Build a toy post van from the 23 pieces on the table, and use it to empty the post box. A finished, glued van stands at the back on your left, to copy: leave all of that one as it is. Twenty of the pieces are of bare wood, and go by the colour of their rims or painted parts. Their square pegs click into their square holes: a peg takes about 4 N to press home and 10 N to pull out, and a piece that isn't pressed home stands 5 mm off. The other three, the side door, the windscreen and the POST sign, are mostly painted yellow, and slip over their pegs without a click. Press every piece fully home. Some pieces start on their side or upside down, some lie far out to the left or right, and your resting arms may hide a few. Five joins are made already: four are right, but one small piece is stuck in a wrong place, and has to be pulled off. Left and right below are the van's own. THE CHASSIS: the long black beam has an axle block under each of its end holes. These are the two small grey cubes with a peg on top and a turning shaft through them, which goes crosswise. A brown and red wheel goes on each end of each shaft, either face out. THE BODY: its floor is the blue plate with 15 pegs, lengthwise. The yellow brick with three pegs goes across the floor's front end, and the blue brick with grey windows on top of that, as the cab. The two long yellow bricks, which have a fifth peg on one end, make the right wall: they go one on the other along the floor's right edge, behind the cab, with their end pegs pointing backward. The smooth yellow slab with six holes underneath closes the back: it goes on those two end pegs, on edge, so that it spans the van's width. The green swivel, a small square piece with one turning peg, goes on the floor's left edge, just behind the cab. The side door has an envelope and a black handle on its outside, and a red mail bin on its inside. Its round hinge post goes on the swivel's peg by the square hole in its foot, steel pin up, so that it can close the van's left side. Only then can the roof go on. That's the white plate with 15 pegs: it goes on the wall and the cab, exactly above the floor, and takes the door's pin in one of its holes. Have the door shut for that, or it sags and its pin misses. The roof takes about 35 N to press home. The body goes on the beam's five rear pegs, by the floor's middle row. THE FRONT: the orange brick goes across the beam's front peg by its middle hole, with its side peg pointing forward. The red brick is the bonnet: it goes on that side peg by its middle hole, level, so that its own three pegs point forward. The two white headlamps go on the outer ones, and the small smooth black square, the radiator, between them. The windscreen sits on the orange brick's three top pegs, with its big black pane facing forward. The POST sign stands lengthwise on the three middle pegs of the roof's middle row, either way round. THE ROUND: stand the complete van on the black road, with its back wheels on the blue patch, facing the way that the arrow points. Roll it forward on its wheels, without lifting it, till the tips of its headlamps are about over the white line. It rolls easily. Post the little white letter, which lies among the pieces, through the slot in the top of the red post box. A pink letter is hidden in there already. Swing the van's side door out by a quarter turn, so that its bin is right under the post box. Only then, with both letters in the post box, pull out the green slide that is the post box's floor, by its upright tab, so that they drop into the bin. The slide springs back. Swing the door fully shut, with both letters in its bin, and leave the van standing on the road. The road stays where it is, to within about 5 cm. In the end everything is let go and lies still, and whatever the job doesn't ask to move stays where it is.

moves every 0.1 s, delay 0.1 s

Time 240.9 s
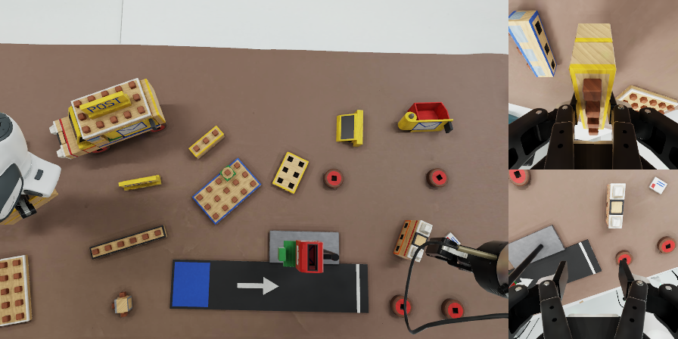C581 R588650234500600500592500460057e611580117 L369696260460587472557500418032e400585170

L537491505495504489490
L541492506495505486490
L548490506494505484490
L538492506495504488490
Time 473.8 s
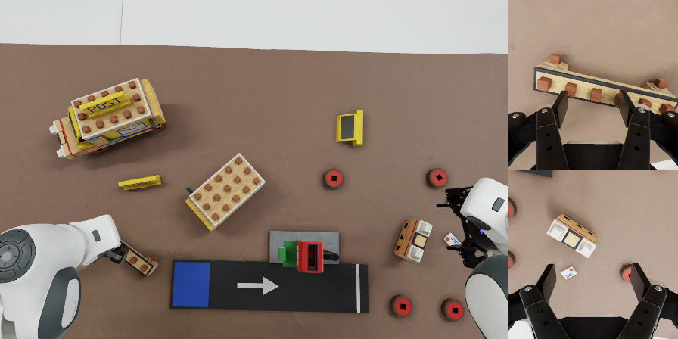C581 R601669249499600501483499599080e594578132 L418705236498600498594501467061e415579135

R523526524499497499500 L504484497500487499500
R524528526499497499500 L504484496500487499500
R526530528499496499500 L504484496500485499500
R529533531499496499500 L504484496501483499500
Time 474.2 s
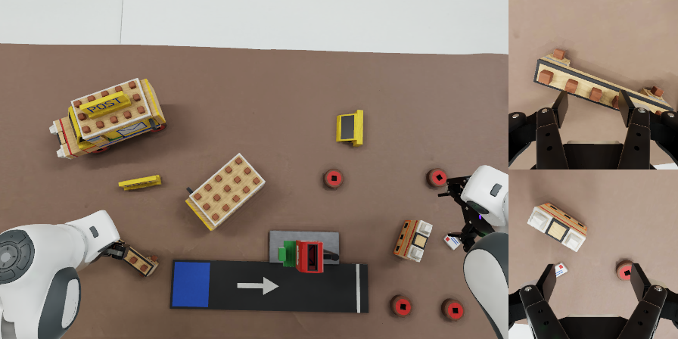C581 R606676255499600501483499599080e597577139 L418705236498600498598501478061e416579134

R524527525498497499500 L504484496501487499500
R524530526498497500500 L504484495500487499500
R525531528499497499500 L504485495500486499500
R528534531499496499500 L504485495500484499500
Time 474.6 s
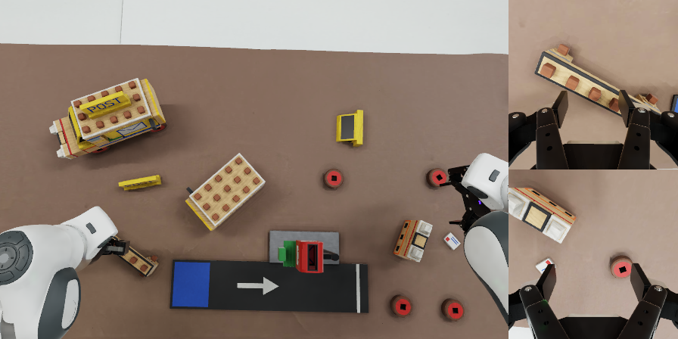C581 R612684261499600500483500599080e601578148 L418704236498600498600502492061e417580133

R523529525499496499500 L505486495500487499500
R523531526499497500500 L505486495500487499500
R524533528499497499500 L505486495501485499500
R527537530499497499500 L505485495501483499500
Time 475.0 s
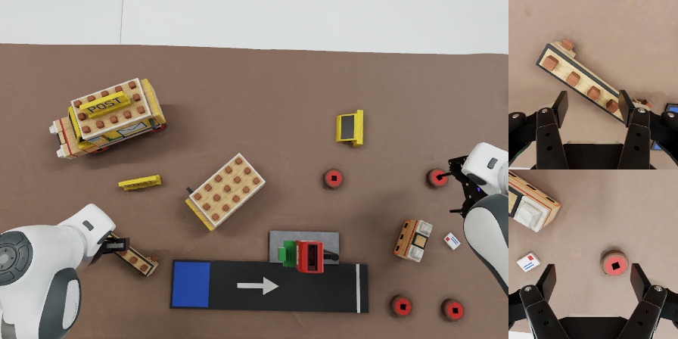C581 R617691267499600500483500599080e605579157 L418704236498600498600502507061e418580133

R522531524499497499500 L505486494501487499500
R521535524499497499500 L504486494500486499500
R521536523499497499500 L504487493500485499500e508503483
R520536522499496499500 L504487493500484499500
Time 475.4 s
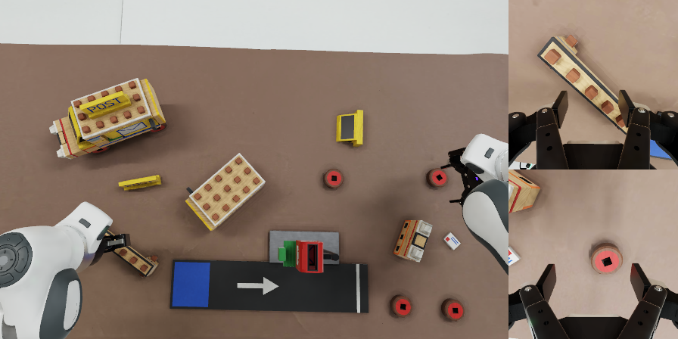C581 R622700273499600499483500599080e610582166 L419703236499600499598502521061e419580132

R517529518499497499500 L504488493500488499500
R513528514499497499500 L505488493501487499500
R510525511500497499500 L506488493501485499500
R509524508500497498500 L505488492501485499500
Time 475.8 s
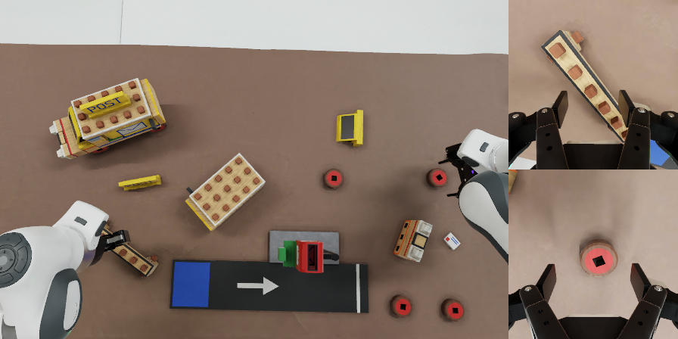C581 R626708277498600499483501599080e614585173 L419703236499600499593501536061e419580132

R508521506500497498500 L504488492501488500500
R507516505500497498500 L503489492500484500500
R506511504500497498500 L504489491500479500500
R506508504500497498500 L504490491501475499500
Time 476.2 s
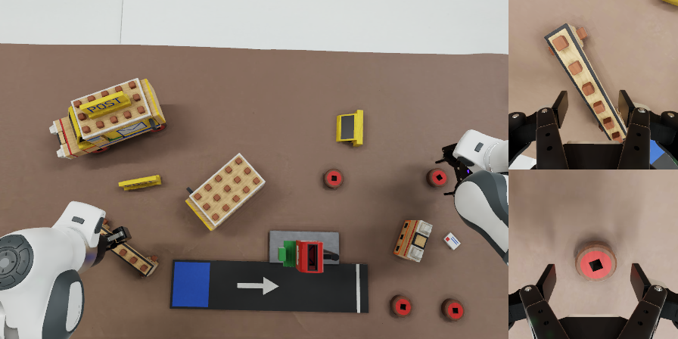C581 R626711278498600499482501598080e615587175 L420703236499600499586501551061e420581131

R506507504500497498500 L505490491501474499500
R506507504 L504491490501474500500
R506507503 L503491490501474500500
R505507503 L503494491501479500500
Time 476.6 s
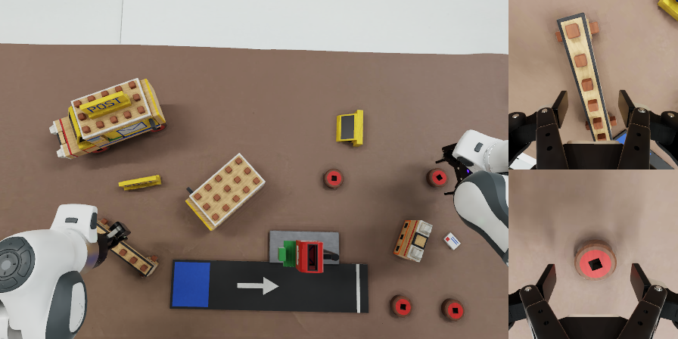C581 R627711278499600499482501598080e615587176 L421703235500600499572501570061e422581130

R503506503 L502496492501485500500
R501504502 L501498493501489500500
R500501502 L501498495501492500500
L501496497501495500500
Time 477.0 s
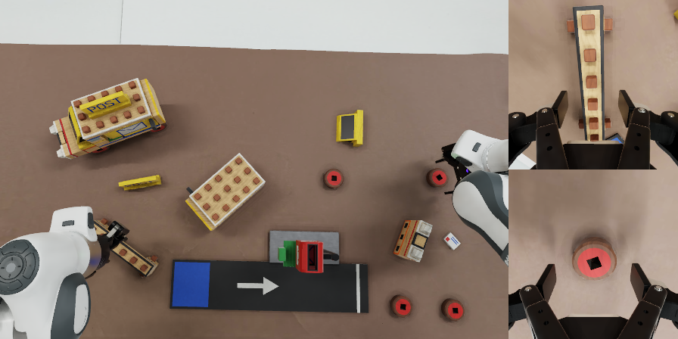C581 R628713279500600499480501598080e615588177 L421705233500600498560502580061e424582130

L502494498502497499500
R499499499 L503493499
R499499498 L503492499
R499499498 L502492499
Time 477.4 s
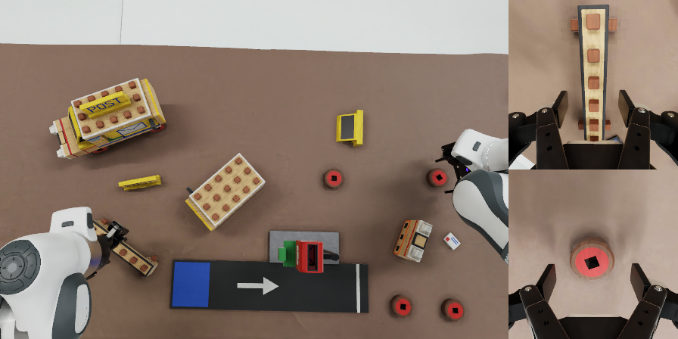C581 R628713279500600499480501598080e616588177 L421705233499600498558502581061e424582130

R499499498 L502492499
R500499498 L501492498
R500499498 L500494498
R500499498 L500496496
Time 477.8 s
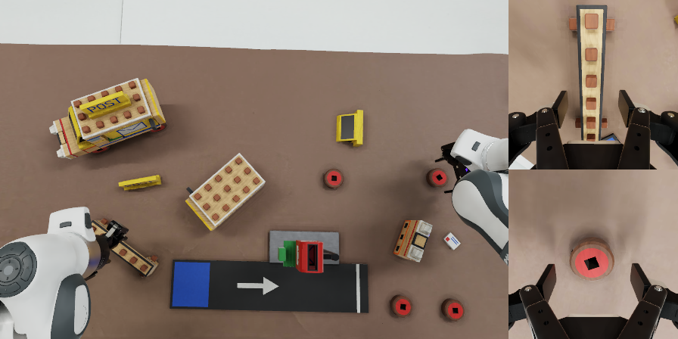C581 R628713279500600499480501598080e615588177 L422704234501600500556500583061e425582129

R500499498 L501498496
R500499498 L501500497
R500499498 L502500498
R500499498 L502501499
